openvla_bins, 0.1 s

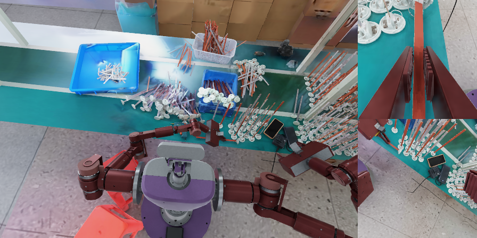R 484 137 894, 3 -12 99, 85 -52 -8, 92. L 308 140 1404, 74 40 55, -12 87 -47, 9. Camera 1329, 2 -47 -88

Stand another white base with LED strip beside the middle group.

128 128 128 128 128 128 255 122 126 116 128 128 128 0
